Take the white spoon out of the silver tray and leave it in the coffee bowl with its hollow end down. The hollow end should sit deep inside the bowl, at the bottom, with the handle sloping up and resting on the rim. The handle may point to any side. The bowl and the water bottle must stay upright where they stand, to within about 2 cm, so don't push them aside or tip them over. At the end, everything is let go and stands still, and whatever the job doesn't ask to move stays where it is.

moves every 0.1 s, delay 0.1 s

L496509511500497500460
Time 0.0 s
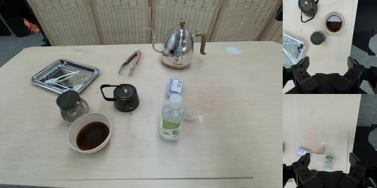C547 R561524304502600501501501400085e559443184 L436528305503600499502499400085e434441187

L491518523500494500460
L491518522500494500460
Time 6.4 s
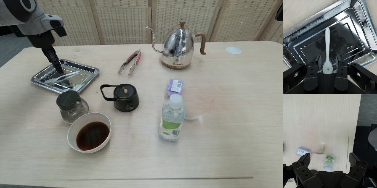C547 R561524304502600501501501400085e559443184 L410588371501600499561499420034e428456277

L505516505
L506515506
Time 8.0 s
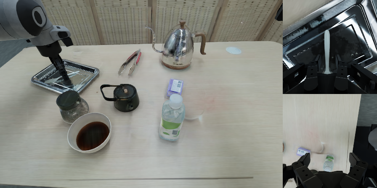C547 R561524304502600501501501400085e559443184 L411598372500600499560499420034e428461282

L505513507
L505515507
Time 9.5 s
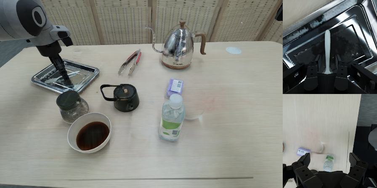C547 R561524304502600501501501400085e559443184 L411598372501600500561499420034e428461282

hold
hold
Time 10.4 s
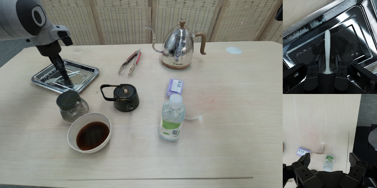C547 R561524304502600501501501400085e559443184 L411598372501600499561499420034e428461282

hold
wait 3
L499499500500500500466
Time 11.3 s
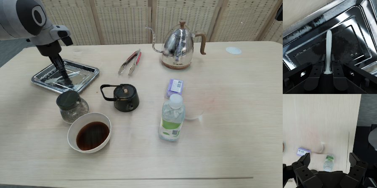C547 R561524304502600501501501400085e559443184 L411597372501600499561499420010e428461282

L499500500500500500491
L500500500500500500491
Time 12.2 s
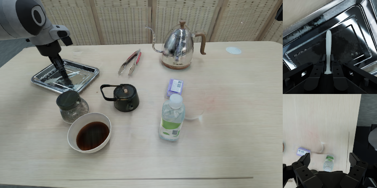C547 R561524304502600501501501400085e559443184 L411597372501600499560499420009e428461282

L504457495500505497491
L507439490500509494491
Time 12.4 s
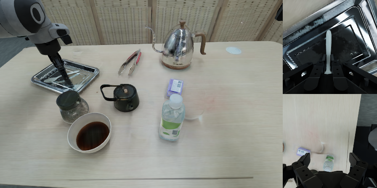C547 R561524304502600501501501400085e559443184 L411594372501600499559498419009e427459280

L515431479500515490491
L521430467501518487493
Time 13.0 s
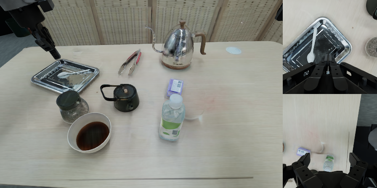C547 R561524304502600501501501400085e559443184 L420567364518598497537490408001e427446264

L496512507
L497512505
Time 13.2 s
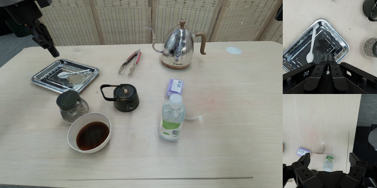C547 R561524304502600501501501400085e559443184 L420566363519598497538490408001e427445262

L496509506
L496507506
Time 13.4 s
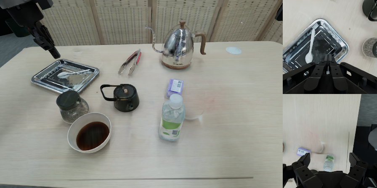C547 R561524304502600501501501400085e559443184 L421567363519598496538489408001e427445263

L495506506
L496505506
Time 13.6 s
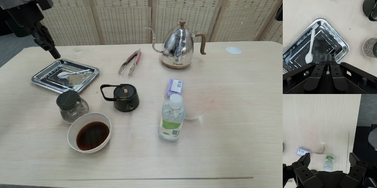C547 R561524304502600501501501400085e559443184 L420567363519598496538489408001e427446263

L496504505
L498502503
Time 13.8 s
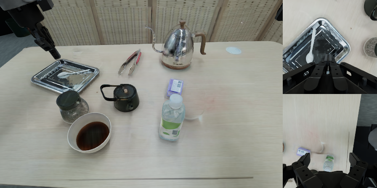C547 R561524304502600501501501400085e559443184 L420568364518598497538490408001e426446264

hold
hold
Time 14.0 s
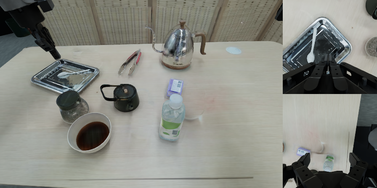C547 R561524304502600501501501400085e559443184 L419568365518598497537490408001e426446265

hold
hold
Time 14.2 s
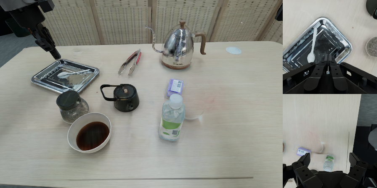C547 R561524304502600501501501400085e559443184 L419568365518598497538490408001e426446265

hold
L503510509500503503522
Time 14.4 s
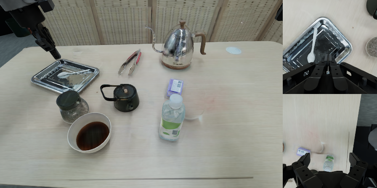C547 R561524304502600501501501400085e559443184 L419568365518598497538490408001e426446265

L507520519501506506522
L508522520501506506519
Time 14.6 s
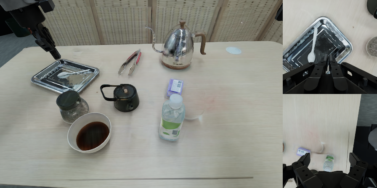C547 R561524304502600501501501400085e559443184 L419569365516599497537491407009e426447265

L512531525501507507510
L511534525501508508500
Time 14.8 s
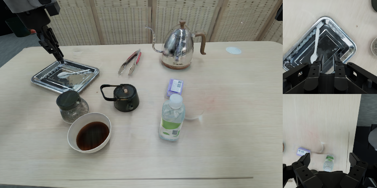C547 R561524304502600501501501400085e559443184 L420572368512599497534493406022e426449268

L509534525501508508500
L507528522501506507500
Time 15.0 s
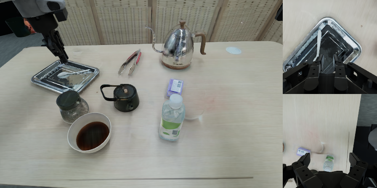C547 R561524304502600501501501400085e559443184 L422576371508600498530495405023e427451272

L504524519500505506500
L500520515500504506500
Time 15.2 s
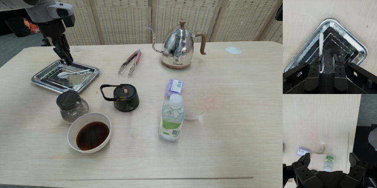C547 R561524304502600501501501400085e559443184 L424581374505600498527496404023e428454275

L498517513500504505500
L498515511501503505500
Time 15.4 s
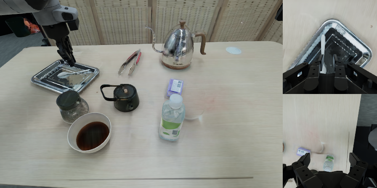C547 R561524304502600501501501400085e559443184 L425584376503600498525497403023e428456277

L498513509501503504500
L498511508500502504500
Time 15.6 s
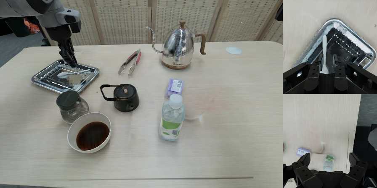C547 R561524304502600501501501400085e559443184 L425586377502600498524498403023e429458279

L498511507500502504500
L498510507500502504500
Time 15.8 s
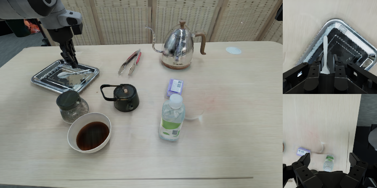C547 R561524304502600501501501400085e559443184 L425587378501600498523498403023e429459280

L498510506500502504500
L498507505500502503500
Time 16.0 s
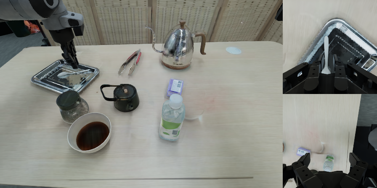C547 R561524304502600501501501400085e559443184 L425588379499600498522499402023e429459281

L498505504
L497503503
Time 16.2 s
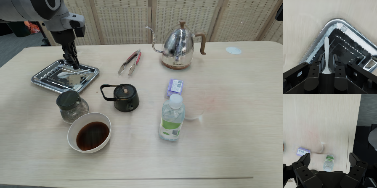C547 R561524304502600501501501400085e559443184 L425589379499600498521499402023e430460282

L496502502
L496501502
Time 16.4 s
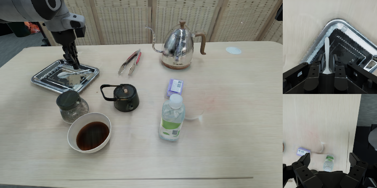C547 R561524304502600501501501400085e559443184 L425589379498600498521499402023e430460282

L498501502
L499501501
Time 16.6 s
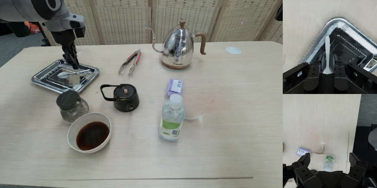C547 R561524304502600501501501400085e559443184 L425589379498600498521499402023e430460282

hold
hold
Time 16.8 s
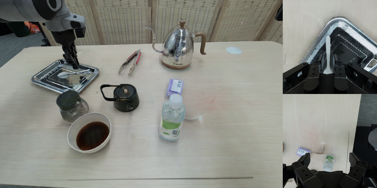C547 R561524304502600501501501400085e559443184 L425589380497600499521499402023e431461282

hold
hold
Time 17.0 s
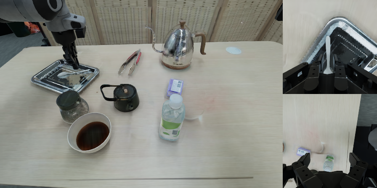C547 R561524304502600501501501400085e559443184 L424590380497600498521499402023e431461282

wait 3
L502503500
L503506500
L503508500
L504510500
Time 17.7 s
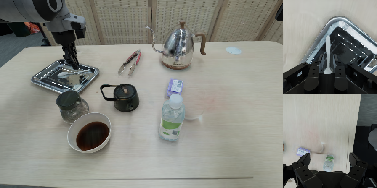C547 R561524304502600501501501400085e559443184 L424590380497600498521499402023e431461282

L505511501
L505511501
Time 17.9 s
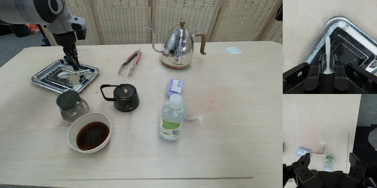C547 R561524304502600501501501400085e559443184 L425592380497600498520499402023e431462283

L505510501
L504507501
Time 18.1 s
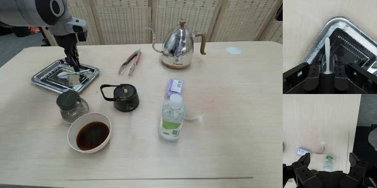C547 R561524304502600501501501400085e559443184 L425593380497600498520499402023e431462284

L503507502
L502508502
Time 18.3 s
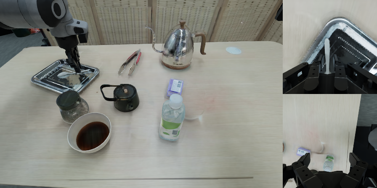C547 R561524304502600501501501400085e559443184 L426594380497600498520499402023e431463284

L502509502
L502509501
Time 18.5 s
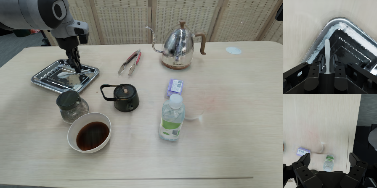C547 R561524304502600501501501400085e559443184 L426595380497600498520499402023e431464285

L502508501
L502507501
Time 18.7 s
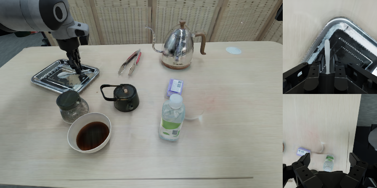C547 R561524304502600501501501400085e559443184 L426597380497600498520499402023e431464285

L502505501
L502505501
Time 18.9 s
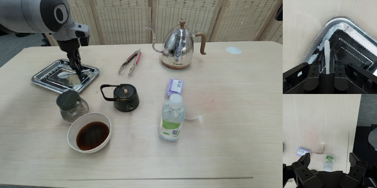C547 R561524304502600501501501400085e559443184 L426598380497600498520499402023e431465286

L502506501
L501508501
L501510501
L500500500
hold
hold
hold
L500499500
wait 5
L500499499500500500477
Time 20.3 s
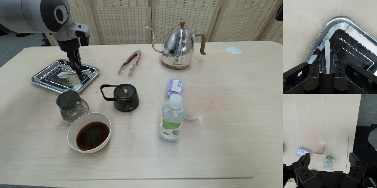C547 R561524304502600501501501400085e559443184 L426598380497600499520499402023e431465286

L500499499500500500477
L500499499500501500481
